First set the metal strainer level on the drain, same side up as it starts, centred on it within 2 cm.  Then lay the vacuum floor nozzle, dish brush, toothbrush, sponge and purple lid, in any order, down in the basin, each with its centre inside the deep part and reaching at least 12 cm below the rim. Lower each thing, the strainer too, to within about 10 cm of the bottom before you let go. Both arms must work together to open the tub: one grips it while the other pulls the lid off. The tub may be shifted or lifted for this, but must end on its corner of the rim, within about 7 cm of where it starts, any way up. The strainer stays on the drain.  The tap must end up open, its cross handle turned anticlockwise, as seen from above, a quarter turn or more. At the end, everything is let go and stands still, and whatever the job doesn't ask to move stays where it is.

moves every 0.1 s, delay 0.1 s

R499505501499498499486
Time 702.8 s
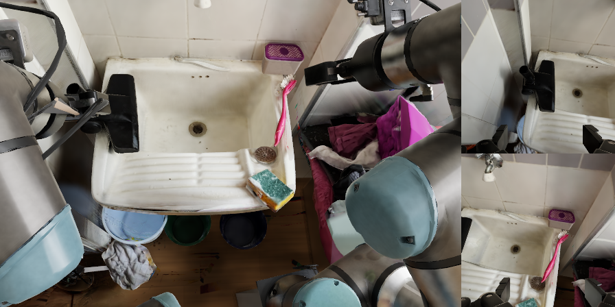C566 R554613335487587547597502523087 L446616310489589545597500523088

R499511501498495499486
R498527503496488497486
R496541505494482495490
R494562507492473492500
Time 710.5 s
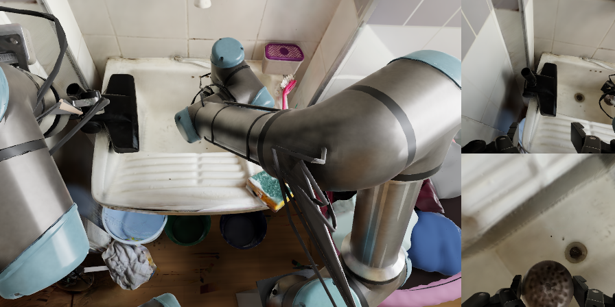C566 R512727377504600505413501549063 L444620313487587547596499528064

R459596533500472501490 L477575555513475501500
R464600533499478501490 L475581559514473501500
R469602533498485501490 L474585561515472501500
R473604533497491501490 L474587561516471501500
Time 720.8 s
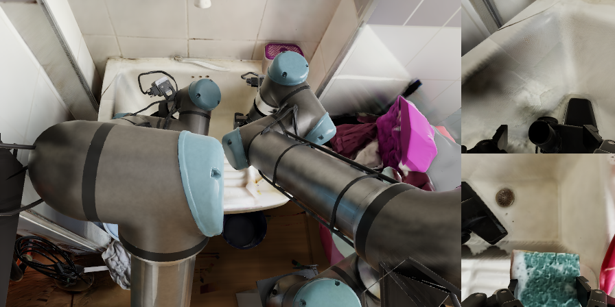C566 R533707357496600503600504492068 L461723371457585528577518562087

R482554568505545492490 L505451488496578486500
R490575549505537493490 L507452493496578489500
R496591534504532494490 L509453497496577493500
R500603523504528495490 L513457509497574500460
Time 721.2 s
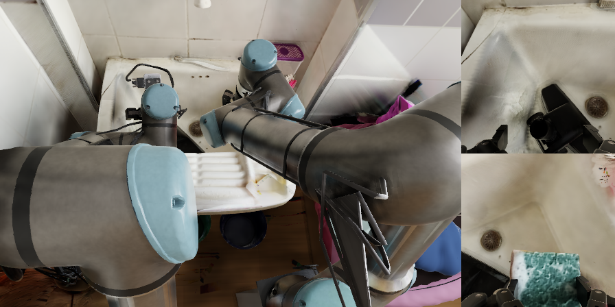C566 R529721372505600507591499458067 L462713369489591541599510505087

R503609517504525495490 L517462519498572507460
R504612513503524495490 L521467534500568517460
R505614512503523495490 L524471547502565524490
R504607510503521496490 L528475558505563531460
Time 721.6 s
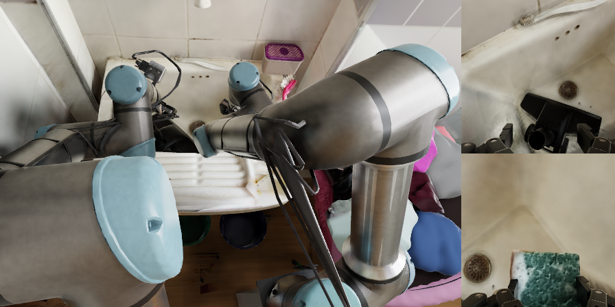C566 R530747377510599508579497439067 L466705374507591540584517449062

R504600508503518496490 L532479565506562536462
R503578505502513498490 L531482565507557536476
R502558503501508498490 L529484562507553535477
R501537501501505499490 L524488550506542528483
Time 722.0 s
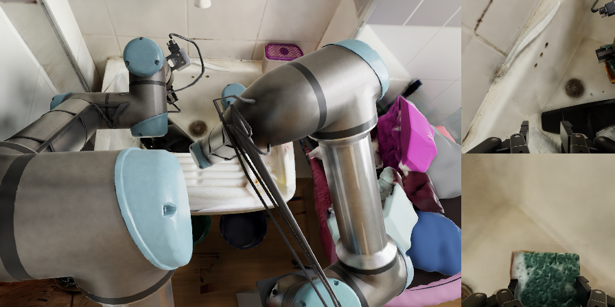C566 R531767379514599509571496430067 L472700387502591542547536420035

R500521500 L518491539505533522495
R500512500500501500520 L512494525503521514500
R500506500500500500520 L507496515502513508500
R500504500500500500520 L504497508501507504500
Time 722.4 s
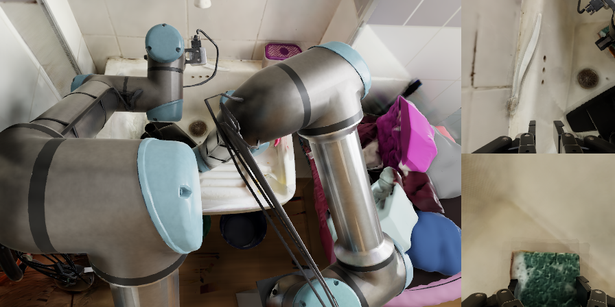C566 R531774379515598509569496427067 L477698397498589546514546412024

R500502500500500500520 L502498504501503502500
R500501500500500500519 L501499502
hold
hold
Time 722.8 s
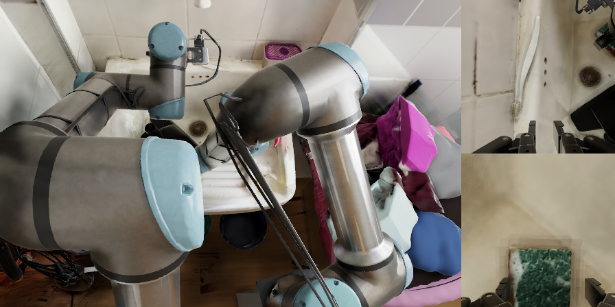C566 R531775379515598509569496427087 L478698399498588547509547412024

hold
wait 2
R499491499
R497483498
R495461496500494501500
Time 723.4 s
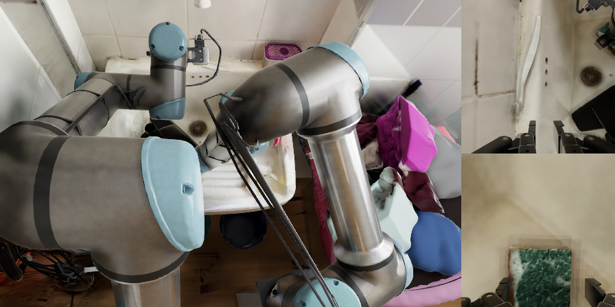C566 R531774379515598509569496427087 L478697399497588547509547412024

R494442493499488502500
R495424489499471503500
R497411485498456505500
R502402484498447505500
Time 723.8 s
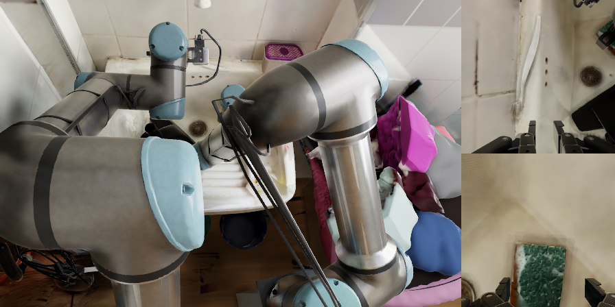C566 R529760377512599510579497438087 L478697399497588547509547412024

R506396484497443505500
R511392485497445504500
R515389486496447502500
R518388487496451501500
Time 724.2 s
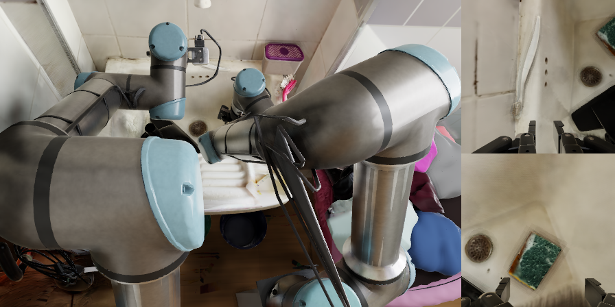C566 R530738374504599511597499475087 L478697399497588547509547412024

R521387488496453501500
R533398491497466501460 L509500504499505500500
R543408494499478501460 L519500508499509501500
R561430498501499501460 L542500518499519501500
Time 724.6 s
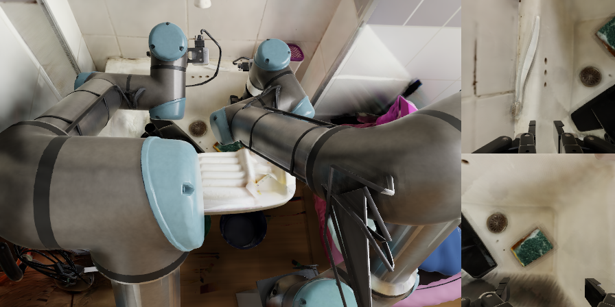C566 R535712372499600508599500512087 L478698399498588547508547412024

R575449502502517500490 L563500526499529502500
R571467503502523500466 L565500527499529502500
R562479504502525500481 L562500525499528502500
R543487503502518500494 L544500518499520501500
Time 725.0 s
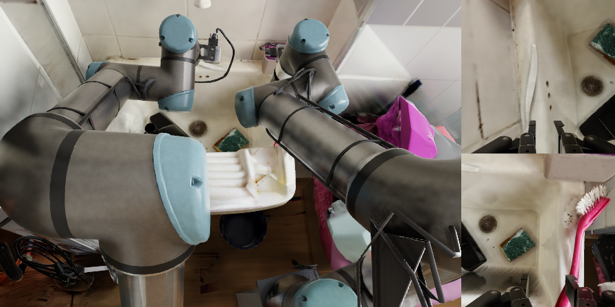C566 R551698372500600509600500506047 L490698404505589545491546412024

R527493502501512500494 L529501511500513501500
R515496501501506500500 L516501506500507500500
R507497500501503500500 L508501503500503500500
R504498500 L504500502
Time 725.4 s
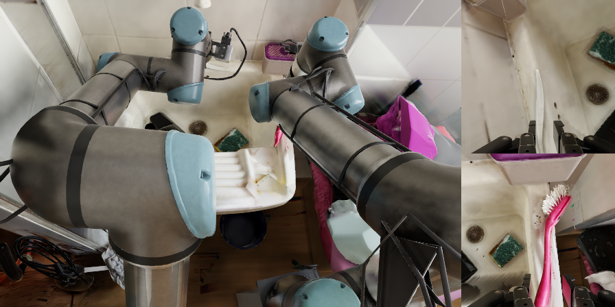C566 R559696373501600510600500494041 L498698407511589544479545413024

R502498500 L502500501
hold
hold
hold
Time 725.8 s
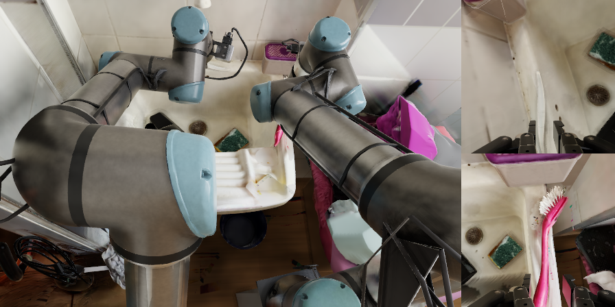C566 R560696373501599511600500493041 L499698408511589544478545413024

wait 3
L501505503
L503510505
L505520511500501500500
L507529516
L507532517
L506532517
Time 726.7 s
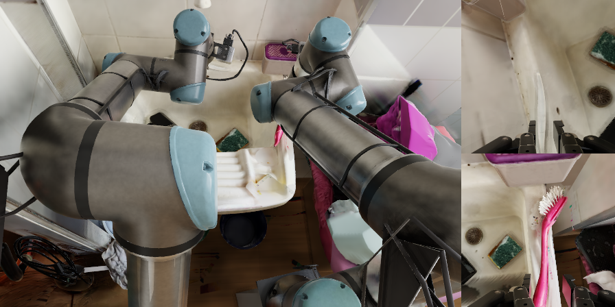C566 R560696373501599511600500493041 L500703410511589544478545413024

L505525513
L504519510
L503513508
L502510506
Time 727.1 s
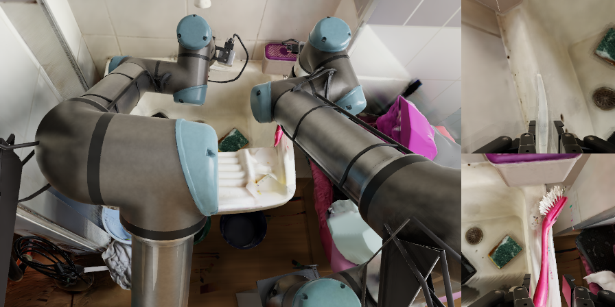C566 R560696373501599511600500493041 L501708413511589544478545414024

L501508505
L501506504
L500504503
L500502502
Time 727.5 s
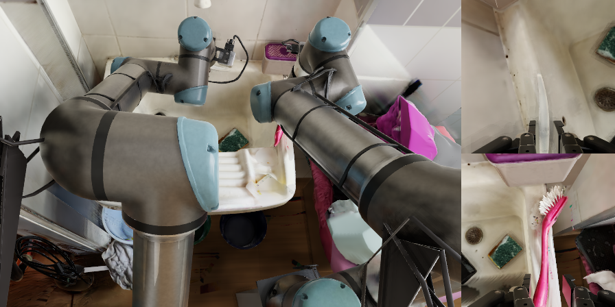C566 R560696373501599511600500493041 L502711414512589544477545414024

hold
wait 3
L500500500500500500495
L500500500500500500495
L500500500500500500495
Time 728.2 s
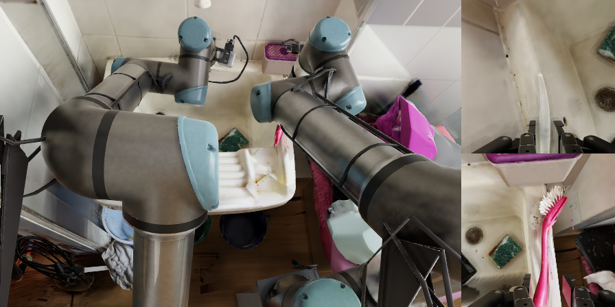C566 R560696373501599511600500493041 L502711415512589544478545414024

hold
L500499499
L500500500
L500500500
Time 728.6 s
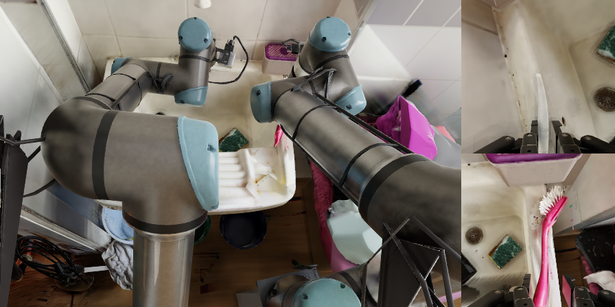C566 R560696373501599511600500493041 L502712414511589543478545413019

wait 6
L500499499
L499498499
L499498499
L499498499
L499497499
L500497500
L500497500
L500498500
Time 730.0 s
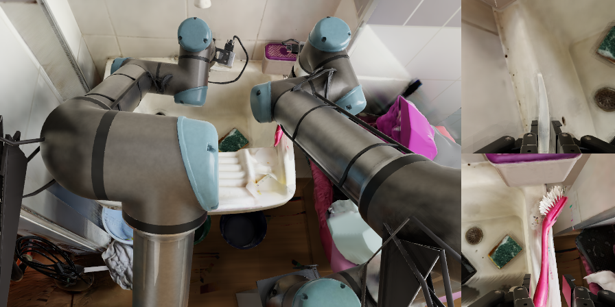C566 R560696373501599511600500493041 L502711414512589544478545414019

hold
hold
hold
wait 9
L500501500500500500481
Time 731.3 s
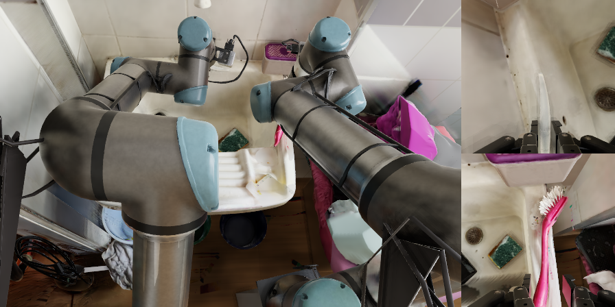C566 R560696373501599511600500493041 L501710414512589544478545414019

L500501500500500500481
L500501500500500500481
hold
L500501500500500500486
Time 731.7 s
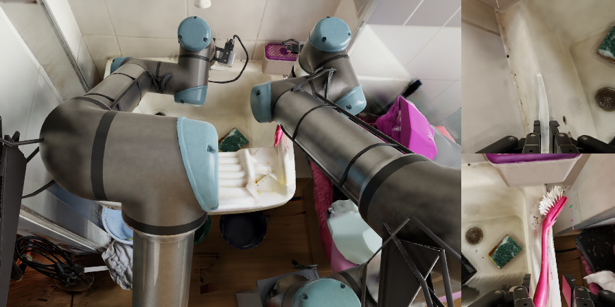C566 R560696373501599511600500493041 L501710414512589544478545414013

L500501500500500500486
L500501500499500500486
hold
hold
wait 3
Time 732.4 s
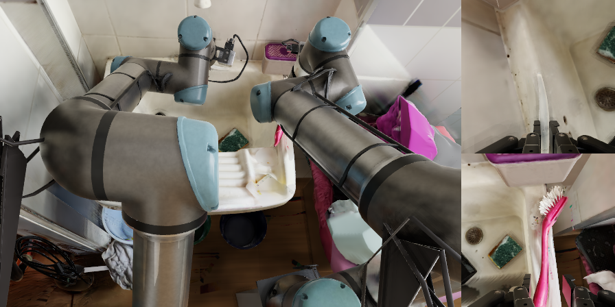C566 R560696373501599511600500493041 L502710415512589544478545414013

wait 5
R500507501 L499494497
R500514501 L499487494
R500528503 L500480484497495499490
R501539503 L501474475495490498490
R501541504 L506482459488478496490
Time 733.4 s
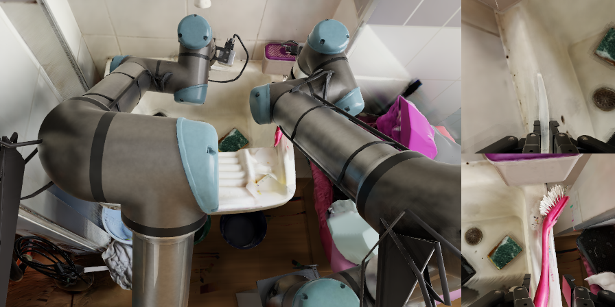C566 R560700373501599511600500493041 L501708413511590542479544412013

R501540503 L511494445482467494490
R501532503 L515505433476458492490
R501525502 L518513427473453491490
R501517501 L519520427473451490490
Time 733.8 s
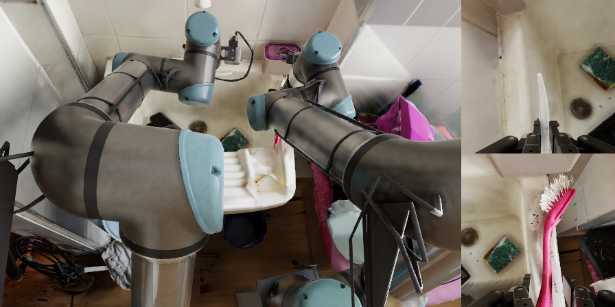C566 R560708374501599511600500493041 L504707399506595530507529405013

R500510500 L520525429473451490490
R500506500 L521539444478454490490
R500504500 L522551457483457490490
R500503500 L522569479490463491490
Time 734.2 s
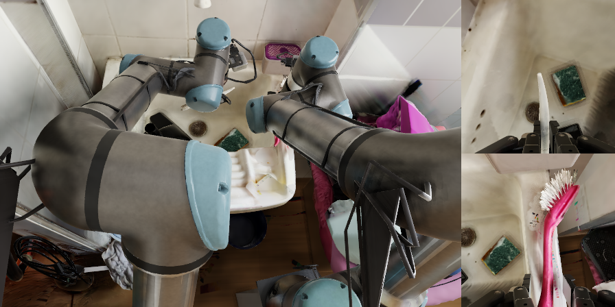C566 R560710374501599511600500493041 L509714384507599512546508412013

R500502499 L521586495495467492490
R500501499499501500460 L519596510499474493490
R500501499500501500460 L516603519501479494490
R500500500500501500460 L511606526502485496490
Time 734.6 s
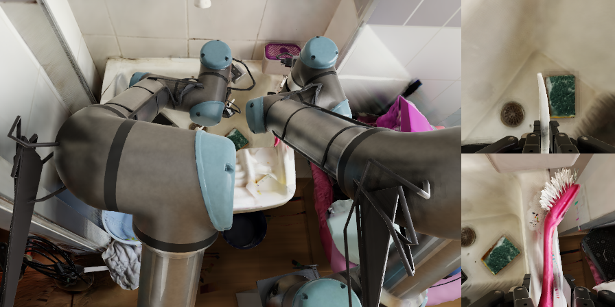C566 R560711374501599511600500493041 L513732383510599509566501425013

L507607530502490497490
R500500500500500500470 L504601529501494498490
R500500500500500500484 L502594527501497499490
R500500500500500500484 L501574519
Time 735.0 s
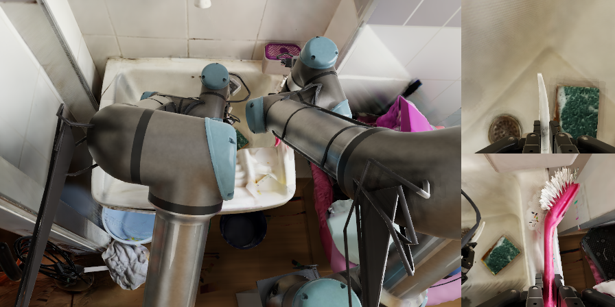C566 R560711374501599511600500493015 L515761390511599512573500432013

R500500500500500500484 L500556513
L500535507
L500520504
L500510502500500500517
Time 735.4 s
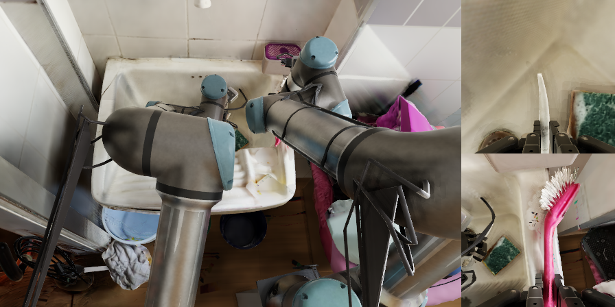C566 R560711374501599511600500493015 L515773393511599512573500432013

L500505501500500500517
L499502501500500500517
L499501501500500500517
L499500501500500500514
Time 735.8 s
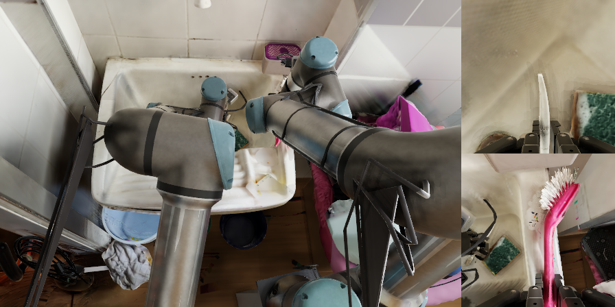C566 R560711374501599511600500493015 L515775393511599512573500432030

hold
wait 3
L499490498
L498480497
R500493499 L491459492
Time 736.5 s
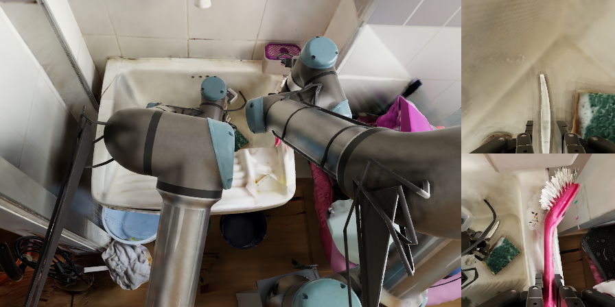C566 R560711374501599511600500493015 L515775393511599512573500432030

R499486497 L484440487
R489477494 L470426478501499500500
R479468492499502500490 L459416470
R453473493498505501490 L449411464
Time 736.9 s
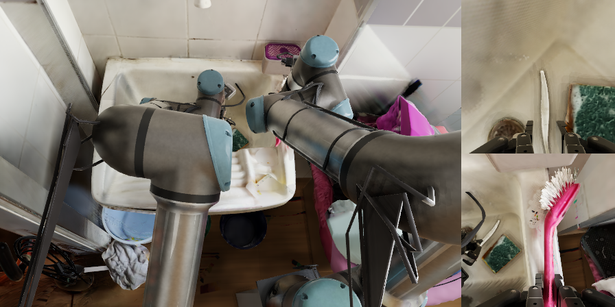C566 R559708373501599510600500492015 L510760390511599512574500432030

R430481493497508501490 L444408460
R414497497496513502490 L445406464503501496540
R405510500494517503490 L448404470506503492540
R408530506492523504490 L457401487514508484540
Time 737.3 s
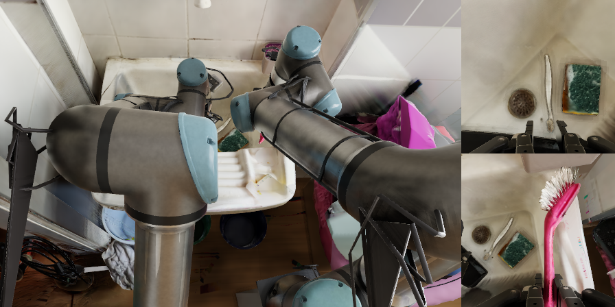C566 R542704372500600507599501485015 L497738381513598513574500432030

R413546511491528506490 L466397501520512477540
R423564517490532507490 L476401515525515472534
R432577521489534507490 L484406523528516469519
R446588521490530507490 L489423523524514474500
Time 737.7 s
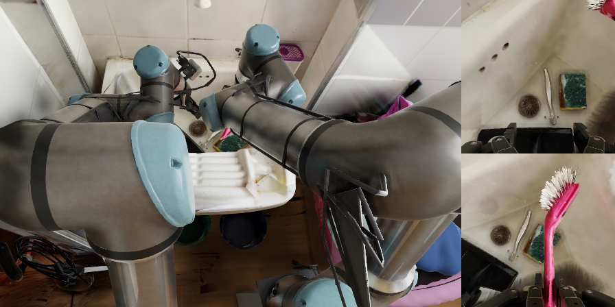C566 R522716374496600500592503462015 L489715382533591526566497425070

R457596520490526507490 L493439520520512479500
R471603516492518506490 L496459513514508486500
R482608513493512505490 L498475508509505492500
R491604510495507504490 L499486504505503495500
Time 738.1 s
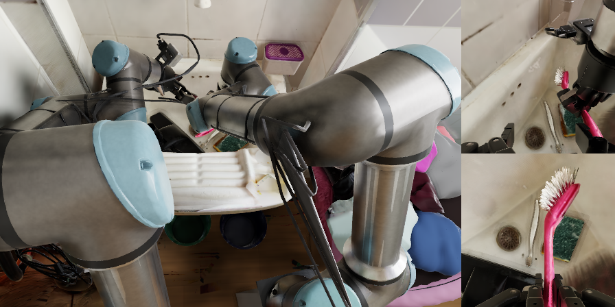C566 R512739379491599493583504444015 L487701386550579536559499419074

R496598508496503503490 L499493502503501498500
R498577505498502502490 L500496501
R499558504 L500497500
R500536502 L500498500
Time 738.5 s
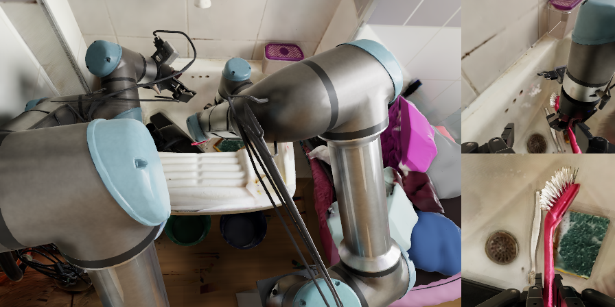C566 R511759380488599490581504442015 L487700387552577537558500419074

R500521502
R500511501500500501516
R500506501500500501516
R500503501500500501516
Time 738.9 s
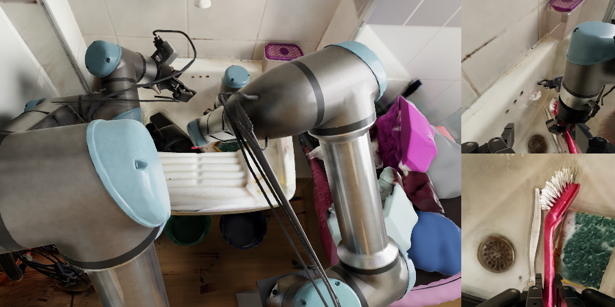C566 R511766380488599490581504441015 L487699387552577537558500419074

R500501502500500500516
R500500502500500500513
hold
hold
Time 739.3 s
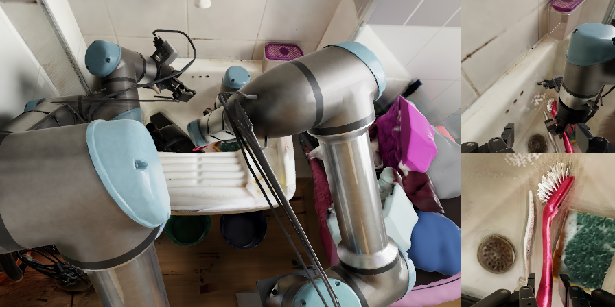C566 R511767381487599490581505441031 L487699387552577537558500419074

hold
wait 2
R501491500
R502482501
R506460502502502500540
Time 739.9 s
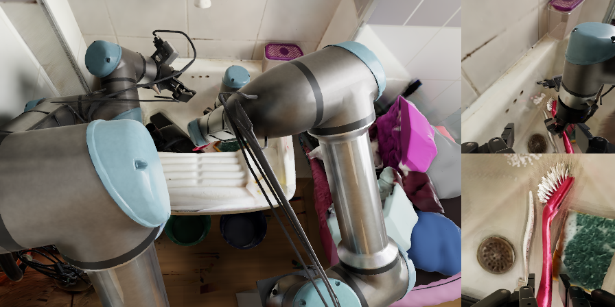C566 R511767381488599490581504441031 L487700387552577537558500419074

R510440502504505500540
R516420500509511499540
R521405497513516498540
R525396495517521497534
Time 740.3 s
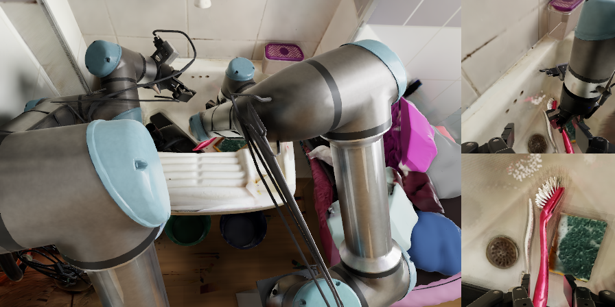C566 R513754381488599494579506439051 L487699387552577537558500419074

R528390493519524497519
R529388492520526497506
R530387492521526498506
R535395498522527500500
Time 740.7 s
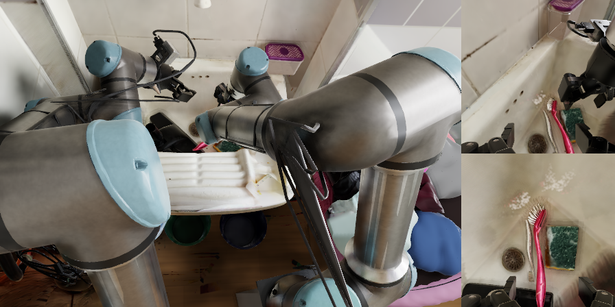C566 R520728380491599510566514426076 L487700387552577537558500419074

R540402505523528502500
R551420521525529506500
R561435534527530509500
R571452549529530513500
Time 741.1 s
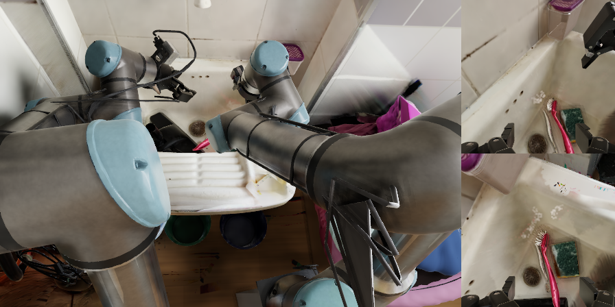C566 R531703383495594533545532417077 L487700387552577537558500419074

R577463558530530516500
R574473558528527516500
R569480554525525515500
R554486542520519512500
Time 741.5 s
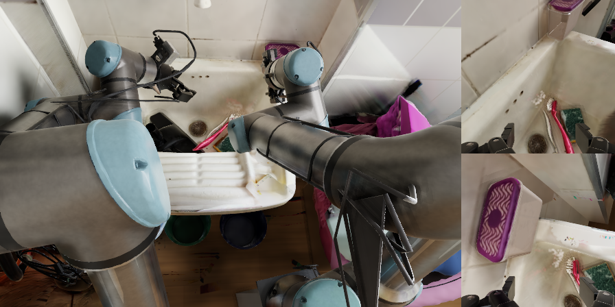C566 R546695395494584554522553418077 L487700387552577537558500419074

R541490532515515509500
R526493521510509506500
R516496513506505503500
R508498507503503502500
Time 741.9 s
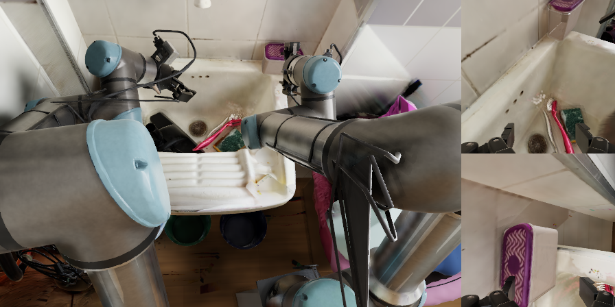C566 R558692404496575566506566425077 L487700387552577537558500419074

R504499503
R502499502
hold
hold
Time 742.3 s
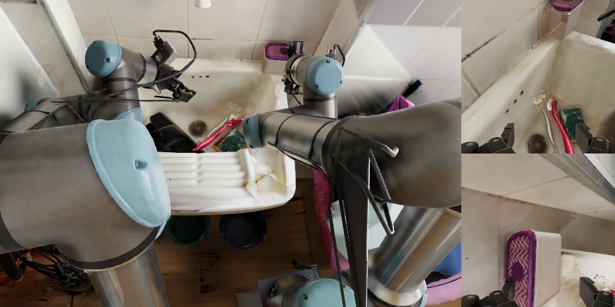C566 R559692405496574567504567426077 L487700387552577537558500419074

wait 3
R499502503
R499503506
R499508516
R499512524
R498516530
